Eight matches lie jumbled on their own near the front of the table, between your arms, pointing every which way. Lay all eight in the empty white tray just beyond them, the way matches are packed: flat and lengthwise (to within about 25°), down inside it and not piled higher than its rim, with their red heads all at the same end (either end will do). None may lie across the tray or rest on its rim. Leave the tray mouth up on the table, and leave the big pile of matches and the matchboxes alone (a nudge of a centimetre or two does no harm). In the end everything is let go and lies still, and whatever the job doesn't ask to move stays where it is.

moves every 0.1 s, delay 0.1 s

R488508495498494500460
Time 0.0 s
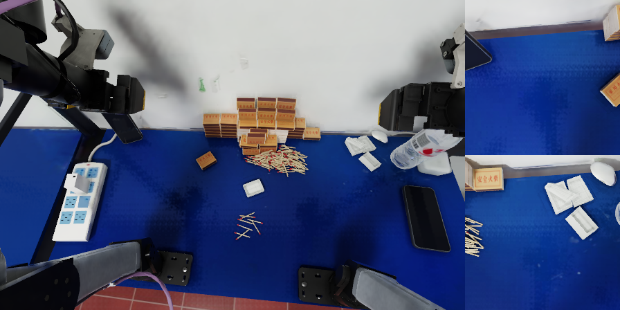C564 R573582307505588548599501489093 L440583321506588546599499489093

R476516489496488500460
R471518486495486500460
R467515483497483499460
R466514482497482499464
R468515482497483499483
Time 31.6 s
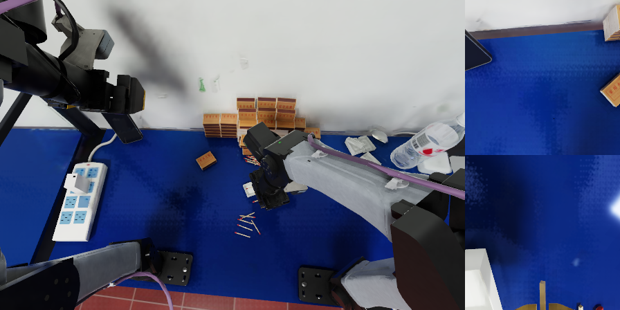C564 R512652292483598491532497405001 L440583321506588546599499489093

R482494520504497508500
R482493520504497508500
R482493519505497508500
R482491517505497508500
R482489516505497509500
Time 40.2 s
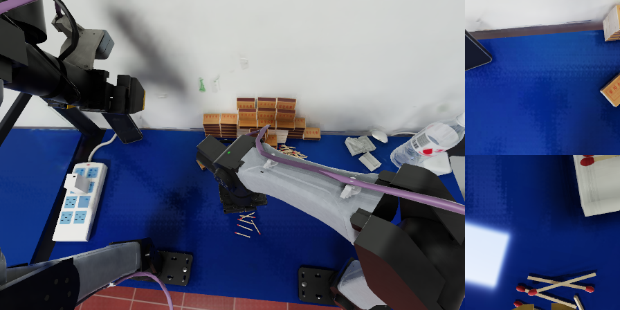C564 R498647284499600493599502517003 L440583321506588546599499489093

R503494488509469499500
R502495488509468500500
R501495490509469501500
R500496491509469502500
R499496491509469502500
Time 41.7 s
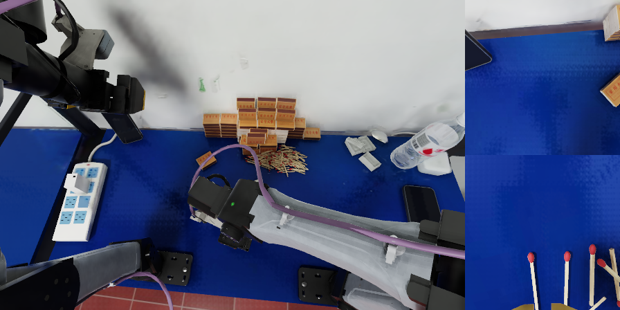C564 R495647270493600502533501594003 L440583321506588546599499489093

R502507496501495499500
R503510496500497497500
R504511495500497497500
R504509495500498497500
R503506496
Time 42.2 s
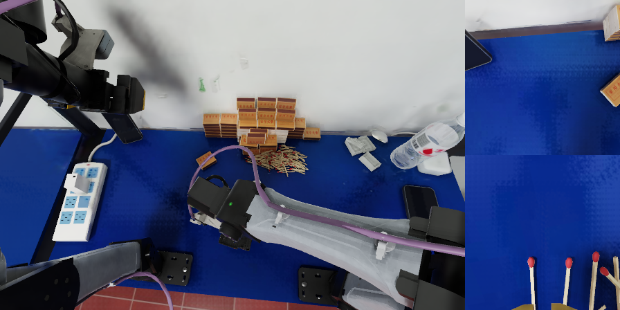C564 R496649270494600501530501595003 L440583321506588546599499489093

R503505496
R503505496
R503505496
R503505496
R503505496
R502504497
R501502498
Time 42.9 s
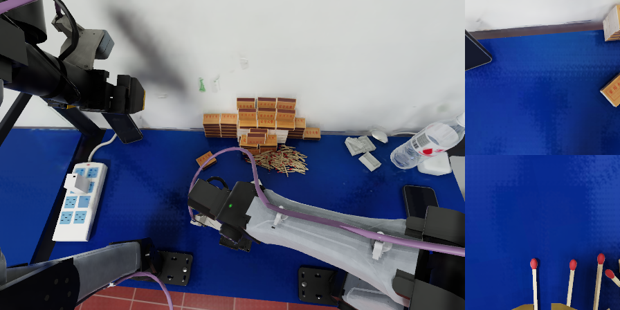C564 R496650269495600501529501596003 L440583321506588546599499489093

hold
hold
hold
R503506499500499498512
R505510499499500496512
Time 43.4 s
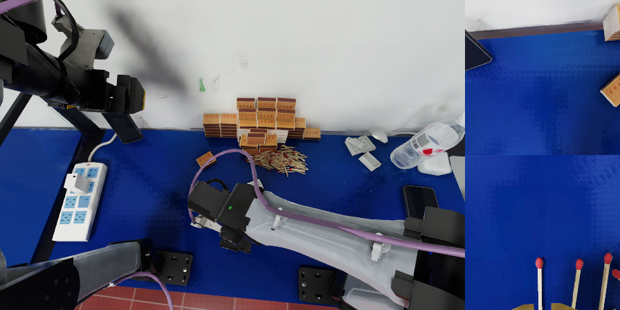C564 R496650269495600501528501596005 L440583321506588546599499489093

R506513499498500494506
R505512499498500494500
R505510499498500495500
R504508500499500496500
R504508500499500496500
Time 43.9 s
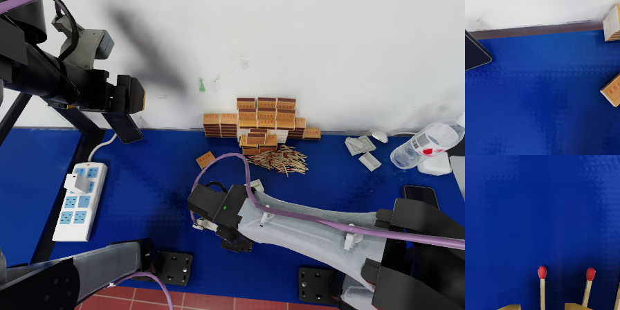C564 R497655268500600498528502596014 L440583321506588546599499489093

R504509500499500496500
R504507500499500497500
R503504500
R503503501
R503503500
R503503500
R503503500
R503503501
R503503501
R503503500
R503503500500500498486
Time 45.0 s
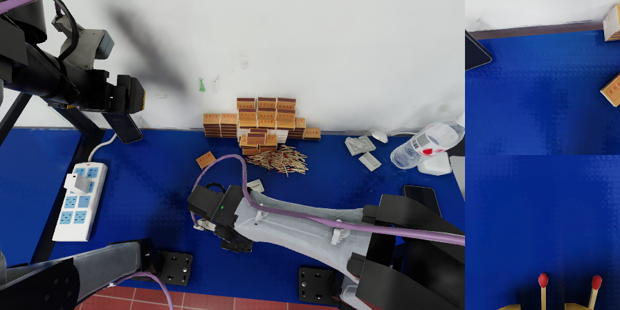C564 R498656268503600497528502596014 L440583321506588546599499489093

R503503500500500498486
R503503500
R503503499
R503503499
R503503499
R503493499
R503483499
R508476508499492496500
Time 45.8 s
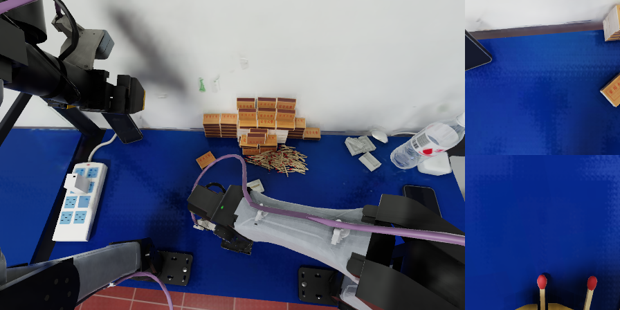C564 R498656268503600498528502596000 L440583321506588546599499489093

R512470518500485494500
R516471528501479493500
R522475535502476491500
R527481536502474489500
R528485536502472488500
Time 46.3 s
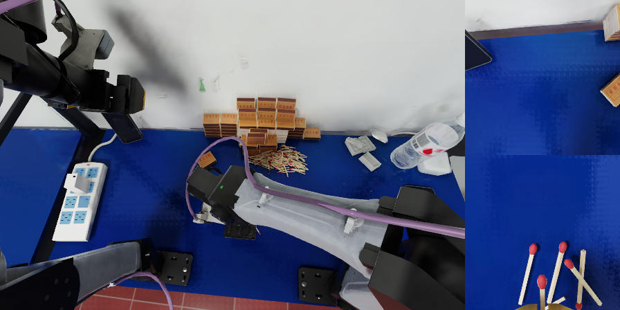C564 R500649276507600500510499600000 L440583321506588546599499489093

R528489536502472488500
R527490536503472488500
R520491526502479491500
R518493524502481492500
R516494523502482493500
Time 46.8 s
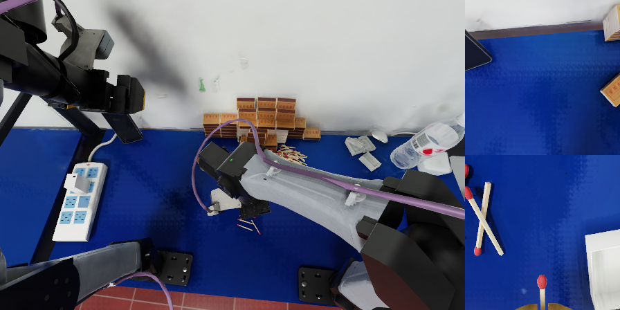C564 R507648288515599507480496598000 L440583321506588546599499489093

R515495525503484493500
R512494523503487495500
R504497519503492496500
R499499516502496497500
R496501514501499497500
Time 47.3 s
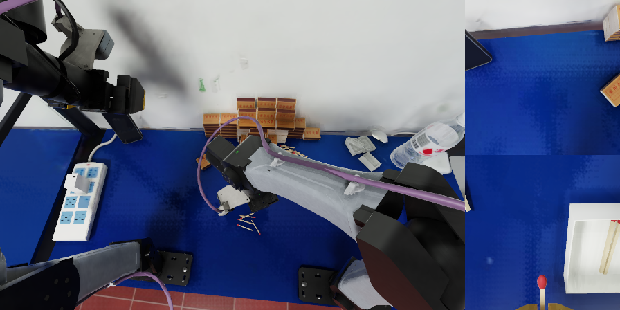C564 R511649292520598510464498593000 L440583321506588546599499489093

R496501512
R496500511501501498500
R496500510
R496499510
R498497509
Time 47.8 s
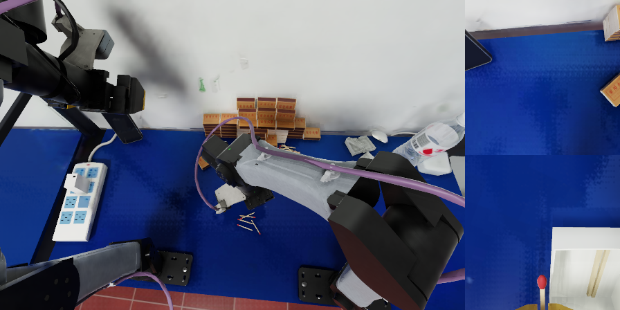C564 R510652294522597508463501593000 L440583321506588546599499489093

R499495508
R499494508
R499494508
R499494508
R499494508
R500495506
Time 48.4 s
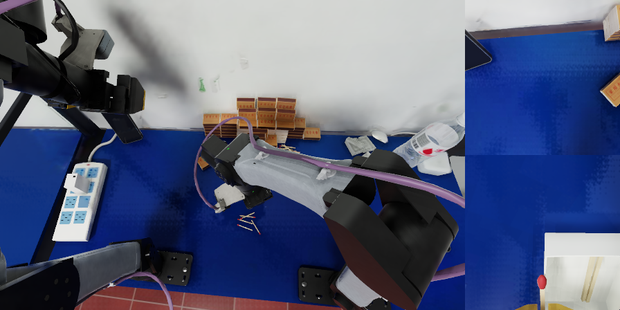C564 R509652295522597509463500593000 L440583321506588546599499489093

R502497503
R503499500
R503500499
R503500499
R503499499
R503499499
R503499499
R503499499
R503499499
R503499499
R503499499
R503500499
R503500499
R503500499
R503500499
R503500499
R503500499
R502500499
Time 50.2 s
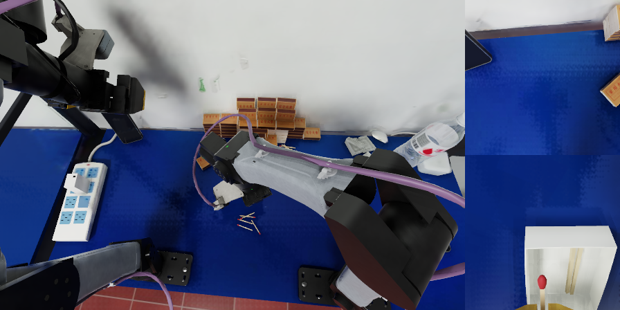C564 R509651297522597510463498593000 L440583321506588546599499489093

hold
hold
hold
hold
R497502501499500499500
R495504503
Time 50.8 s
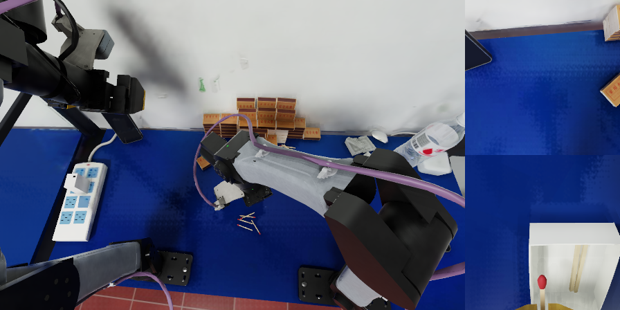C564 R509651296523597510463499593000 L440583321506588546599499489093

R494505503499501499500
R494505502
R494505502500502500500
R493505502
R495504501
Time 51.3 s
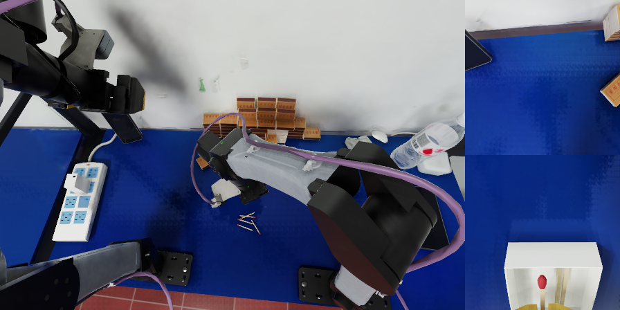C564 R508653298524597508464501593000 L440583321506588546599499489093

R496502500
R496500499
R496500499
R496500499
R496500499
R496500499
R496500499
R497500500
R498500500
R498500500
R498500500
R498500500
R498500500
R498500500
R498500500
R498500500
R498500500
R498500500
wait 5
R499490501500501500514
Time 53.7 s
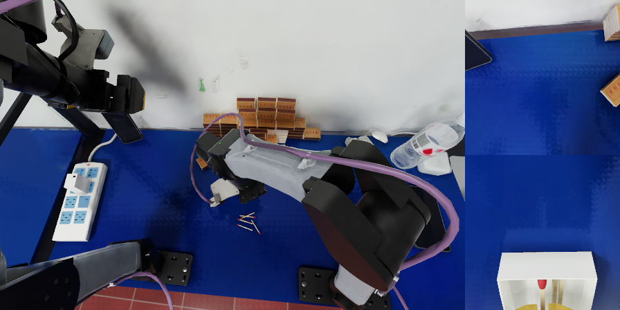C564 R507654298525597508465501594000 L440583321506588546599499489093

R499480500500501500506
R497478492499507503500
R499480480497513506500
R500483470495518509500
R498484465495521512500
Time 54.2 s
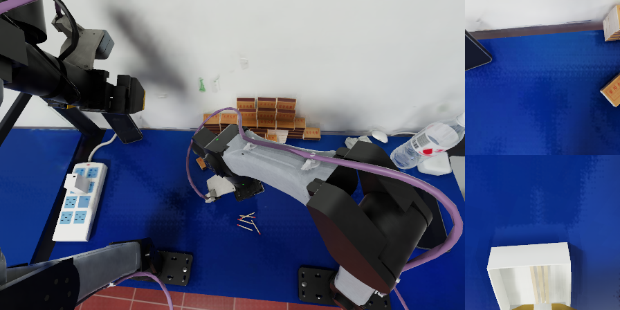C564 R504650298521597509472497596003 L440583321506588546599499489093

R499488461495523512500
R498492460495524512500
R496494462496524513500
R493495465498525515500
R490496468500525516500
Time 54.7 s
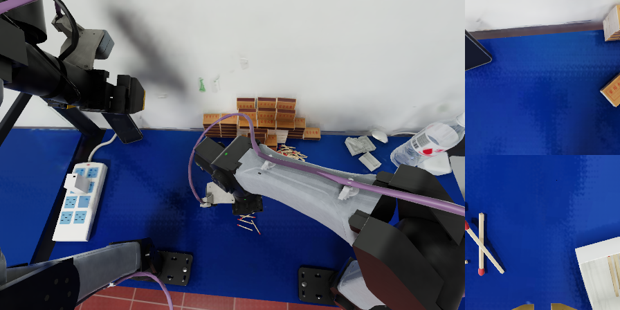C564 R503647286510599502498498600003 L440583321506588546599499489093

R488496470501525517500
R489497480501519513500
R489498484502518513500
R490499486502517512500
R491500484502515512500
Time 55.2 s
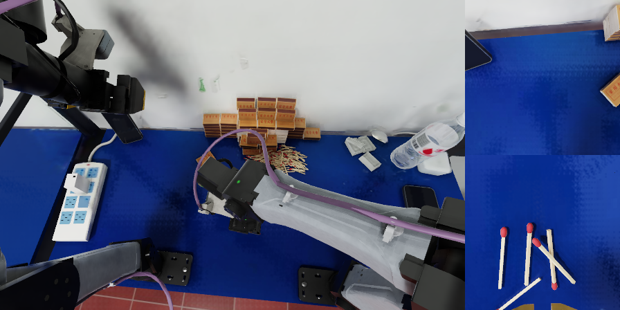C564 R501646277498600504522497597003 L440583321506588546599499489093

R492498488501512510500
R494501493500508507500
R496503497499505504500
R499506496498503502500
R500508496497501500500
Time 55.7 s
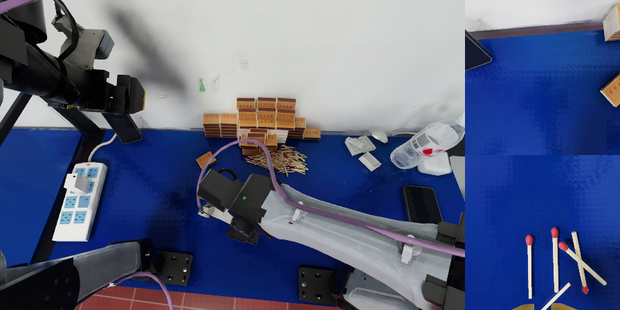C564 R500647274494600506533497594003 L440583321506588546599499489093

R501511495497501499500
R501512495496500498500
R501510495497500499500
R501507496
R500505496
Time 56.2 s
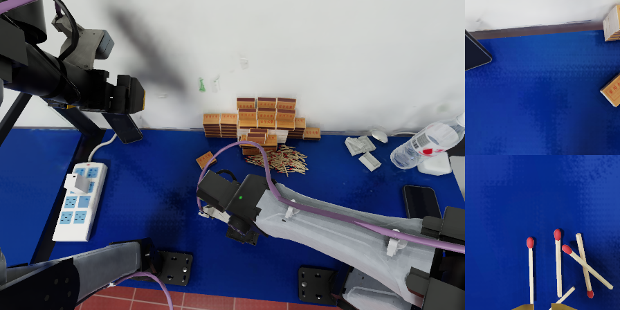C564 R500649274496600504534497594003 L440583321506588546599499489093

R500505496
R500505496
R500504496
R501505496
R501504497
R501504497
R500503497
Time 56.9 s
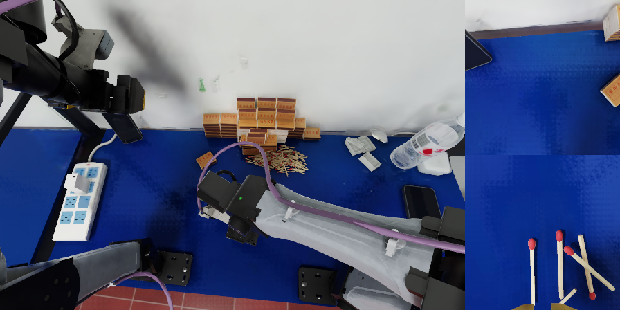C564 R500649273496600504534497594003 L440583321506588546599499489093

R500503497
R500503497
R500503497
R500503497
R501503497
R501503498
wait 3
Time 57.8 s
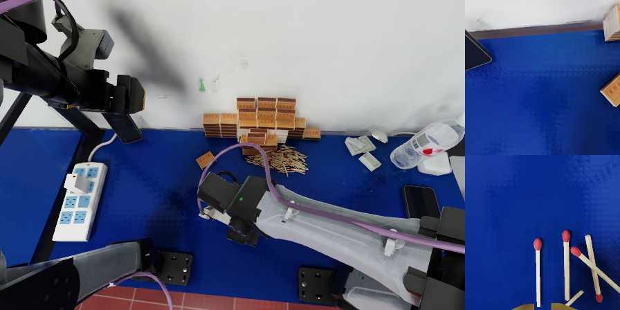C564 R500650273495600503534499594003 L440583321506588546599499489093

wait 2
R500506499498501498508
R500511499497501496508
R500513499496501495500
R498508500498501497500
R497504501499501498500
R497502502499500499500
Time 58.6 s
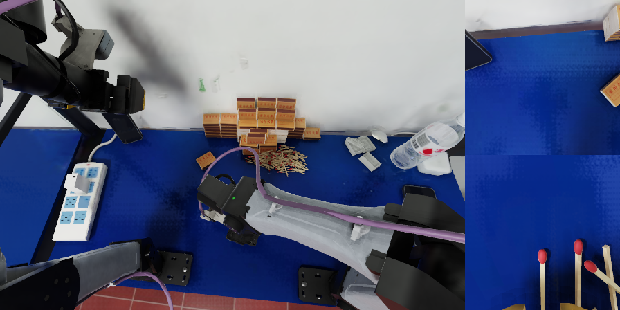C564 R501655272501600499535501594010 L440583321506588546599499489093

R498503501499500498500
R498504501499500498500
R498504501499500498500
R498503501
R498503501
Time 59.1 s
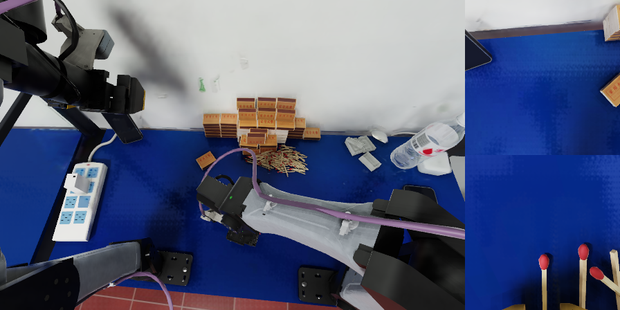C564 R501656271503600497535501594010 L440583321506588546599499489093

R498503501
R498503501
R498503502
R498503501
R498503502
R498503501
R498503501500500499490
R498503501500500499490
R498503500
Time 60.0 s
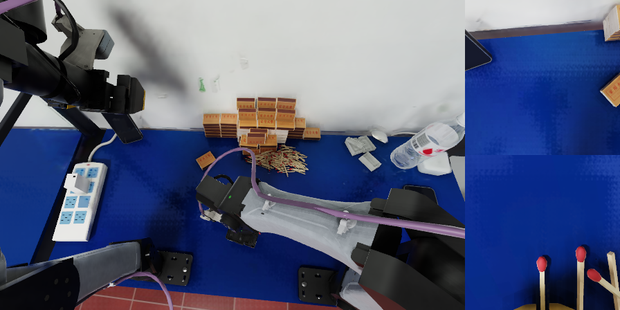C564 R501656272504600497535501594001 L440583321506588546599499489093

R499503500
R499503500
R499493500
R499483500
R502477507499493497500
R506472513500486495500
R512474520500480493500
R520478524500477491500
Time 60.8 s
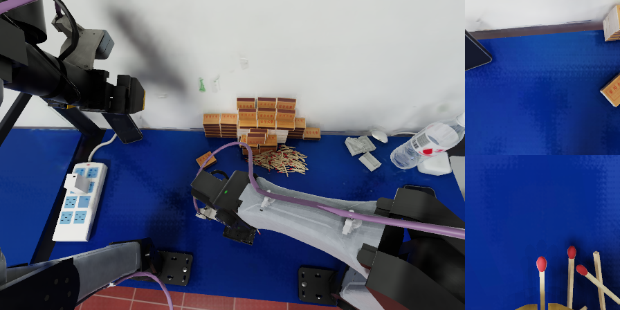C564 R499652273503600498529501596000 L440583321506588546599499489093

R526483527501475489500
R527486529502473488500
R527487529502472488500
R526488531503472488500
R525489532504472489500
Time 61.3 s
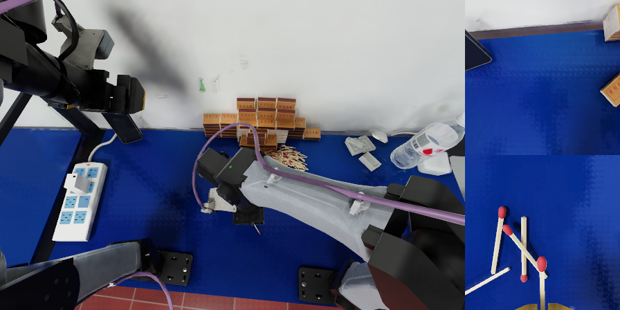C564 R504648283509600501503499600000 L440583321506588546599499489093

R525490533504472489500
R520491524503479490500
R518493524504480491500
R516494523504481492500
R516495525504482493500
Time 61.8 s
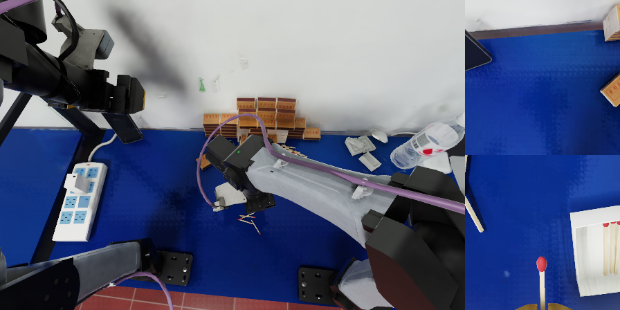C564 R510647291515599507477497597000 L440583321506588546599499489093

R513495521504487494500
R507499517503491494500
R503501513502495494500
R501503512501497495500
R499501512502498496500
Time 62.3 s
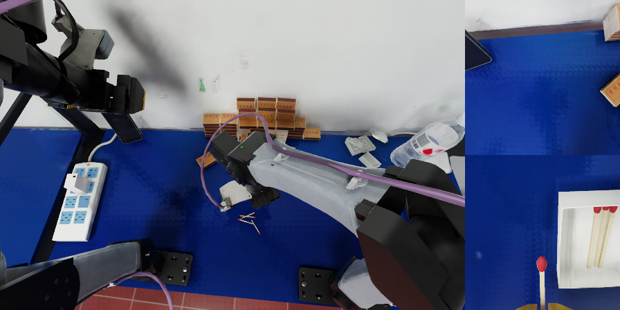C564 R513649294519598508466499594000 L440583321506588546599499489093

R498499512502498496500
R497499512502499496500
R498498511502499496500
R501496510503499497500
R502494509503499497500
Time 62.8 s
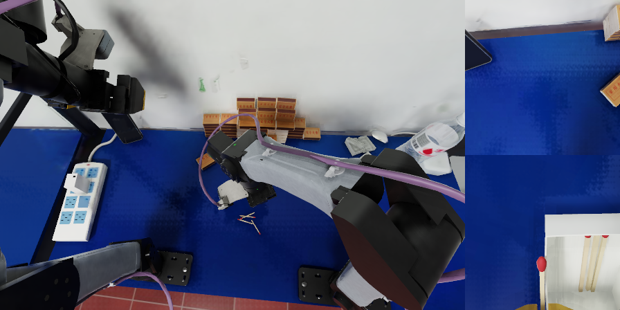C564 R511652295521598506466501594000 L440583321506588546599499489093

R502493509503499497500
R502493508503499497500
R503493508503499497500
R503494508503499497500
R503493508503499497500
R503493508503499497500
R503493508503499497500
R503494508503499497500
R503494508503499497500
R503495506502499497500
R504495505
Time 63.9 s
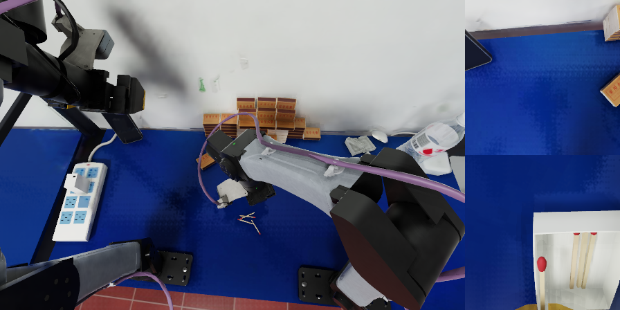C564 R511651296521597508466500594000 L440583321506588546599499489093

R503496504
R503496504
R503496504
R503496504
R503496504
R504496502
R504497500
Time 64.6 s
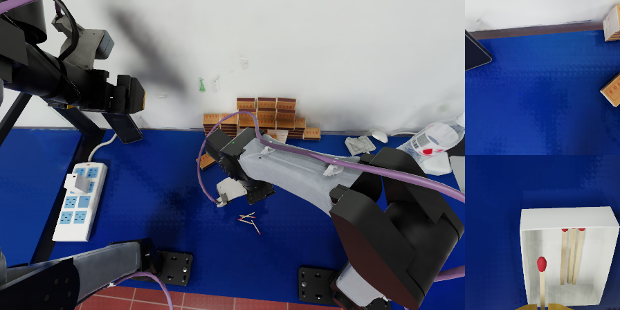C564 R511651298521597509466499594000 L440583321506588546599499489093

R504499498
R504499498
R504499498
R504499498
R503499497
R500501498
R498503499
R496505500
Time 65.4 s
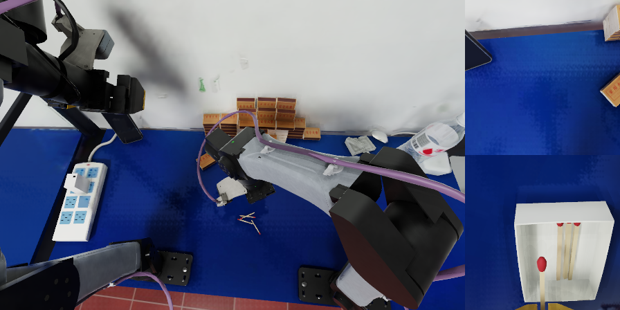C564 R511651298522597510466499594000 L440583321506588546599499489093

R495506500498500498500
R494505500
R493504499
R496502497
R498501497
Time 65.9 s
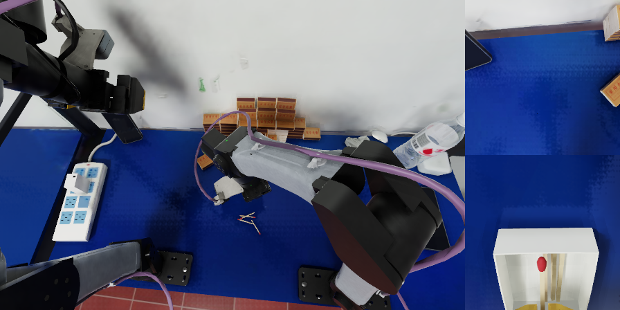C564 R509653299524597508465500594000 L440583321506588546599499489093

R499500497
R500500497
R499500497
R499500497
R499500497
R499500497
R499500497
R500500498
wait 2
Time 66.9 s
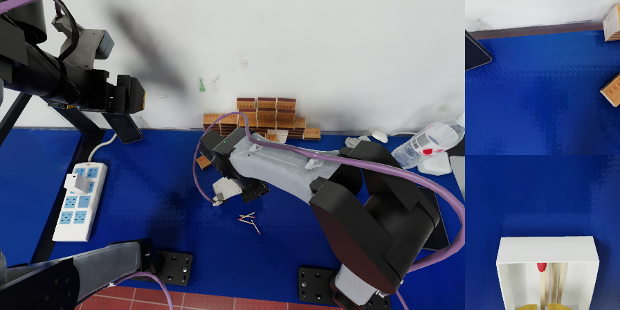C564 R508653299524597509465500594000 L440583321506588546599499489093

hold
hold
R501490499499500499514
R501480499499500500506
R500480495499508502500
R500484488498516504500
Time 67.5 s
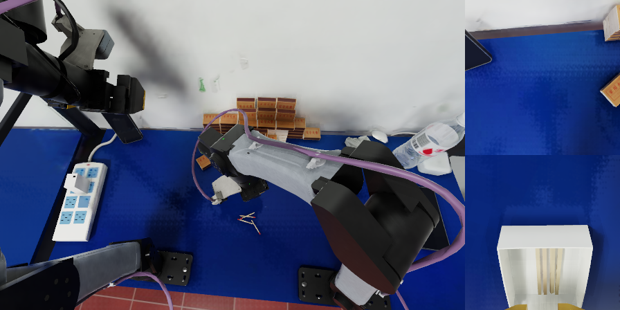C564 R508651299525597508466501594005 L440583321506588546599499489093

R500488483497523506500
R498488481497526509500
R495488481498528511500
R494487480499529513500
R494488479499530513500
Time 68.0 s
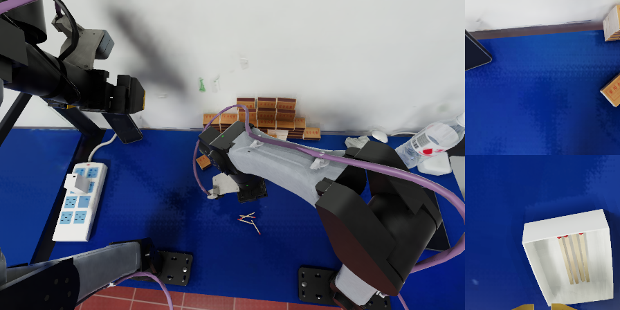C564 R508649295523597500490502600003 L440583321506588546599499489093

R496491477499530512500
R496493477499530512500
R496494478500530513500
R493494480501530514500
R490494483503530515500
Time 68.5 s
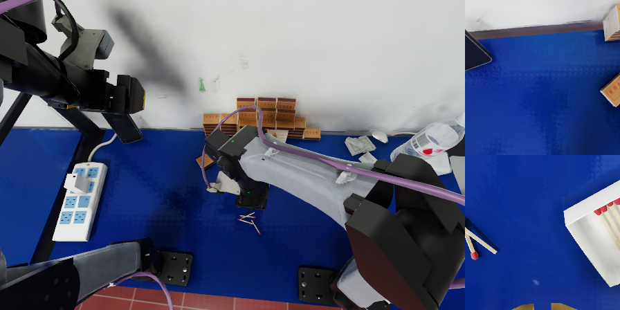C564 R508647288514599494525502597003 L440583321506588546599499489093

R487495485504530515500
R486496485505530515500
R485497485506529515500
R485497486506529515500
R485497487507529515500
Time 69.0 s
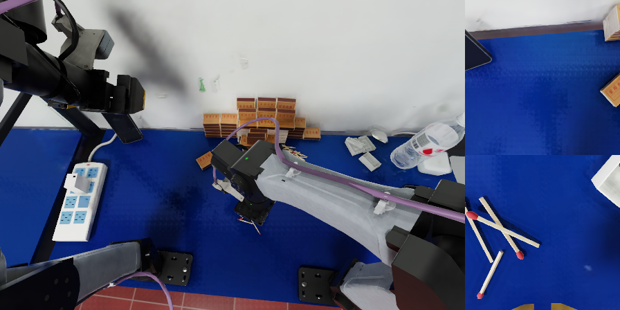C564 R508646281504600495556501583003 L440583321506588546599499489093

R485497489507530515500
R485497489508530515500
R485498491508529514500
R487498495507522512500
R489500500505515509500
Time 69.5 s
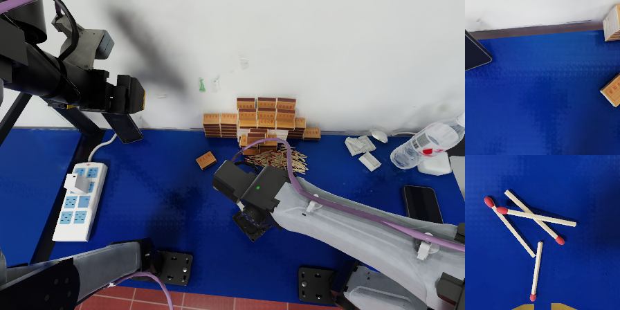C564 R506647275496600502580502560003 L440583321506588546599499489093

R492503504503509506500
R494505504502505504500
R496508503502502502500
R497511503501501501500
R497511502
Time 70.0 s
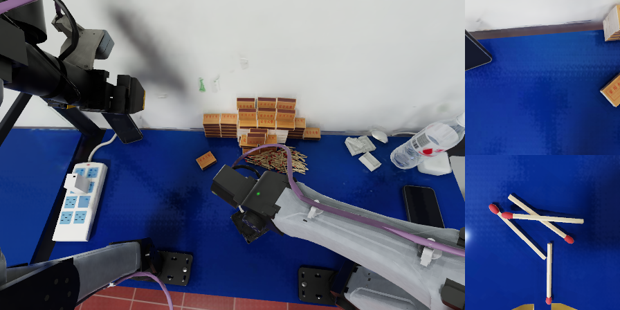C564 R505647274495600503585503552003 L440583321506588546599499489093

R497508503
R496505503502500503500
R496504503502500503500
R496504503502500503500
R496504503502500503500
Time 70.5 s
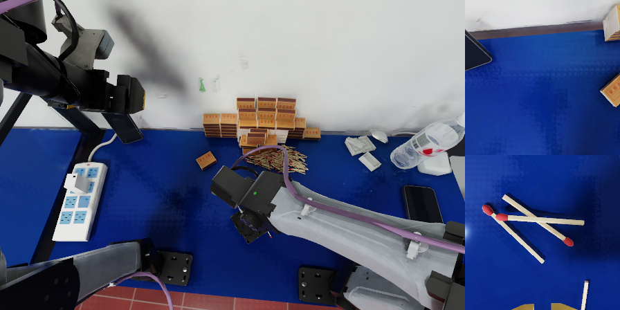C564 R506649274496600501586503552003 L440583321506588546599499489093

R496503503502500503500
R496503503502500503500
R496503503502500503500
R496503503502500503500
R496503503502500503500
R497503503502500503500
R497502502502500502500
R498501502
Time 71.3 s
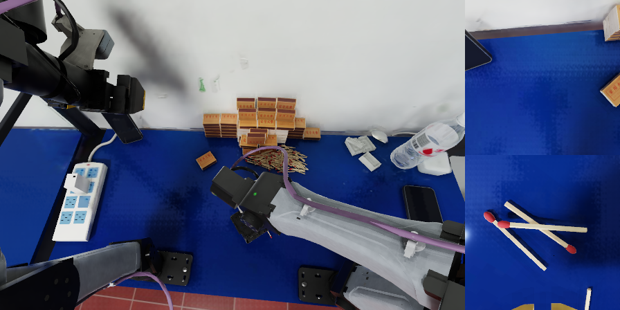C564 R505650274495600502586503552003 L440583321506588546599499489093

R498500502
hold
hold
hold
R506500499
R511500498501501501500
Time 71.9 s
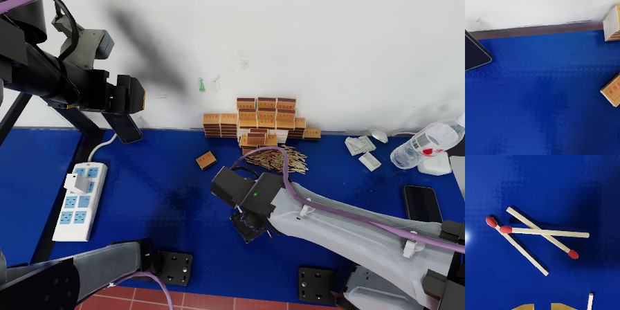C564 R505650275494600503586503552003 L440583321506588546599499489093

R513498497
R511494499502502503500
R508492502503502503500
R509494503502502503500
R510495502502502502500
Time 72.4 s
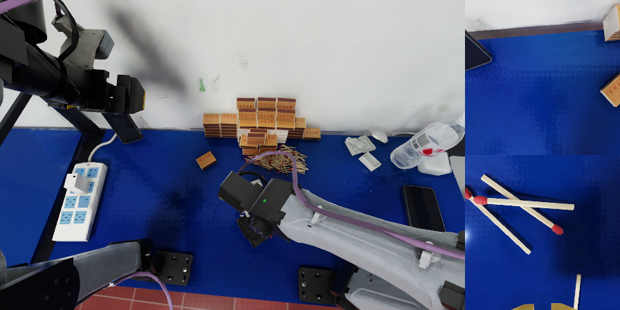C564 R509651272495600503586503551003 L440583321506588546599499489093

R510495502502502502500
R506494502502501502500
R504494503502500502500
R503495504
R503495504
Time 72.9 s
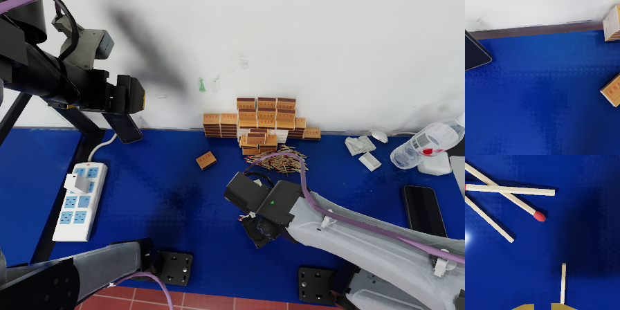C564 R511651272494600503587504549003 L440583321506588546599499489093

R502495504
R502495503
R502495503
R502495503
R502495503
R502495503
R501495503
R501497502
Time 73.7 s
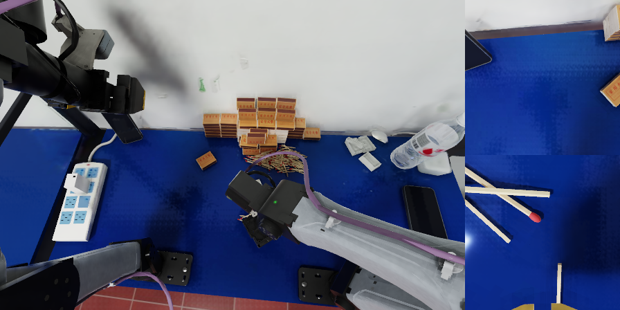C564 R511650273493600504587504549003 L440583321506588546599499489093

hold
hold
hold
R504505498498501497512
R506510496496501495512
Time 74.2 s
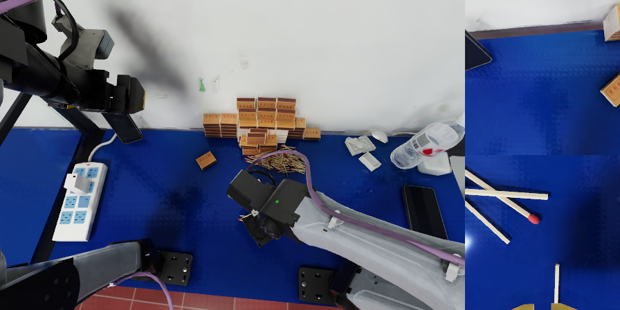C564 R511650273492600505587504550005 L440583321506588546599499489093

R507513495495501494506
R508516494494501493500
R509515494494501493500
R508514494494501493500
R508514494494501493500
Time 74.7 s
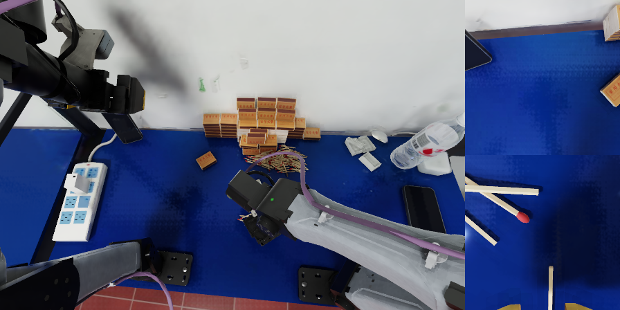C564 R512653272497600501587502549014 L440583321506588546599499489093

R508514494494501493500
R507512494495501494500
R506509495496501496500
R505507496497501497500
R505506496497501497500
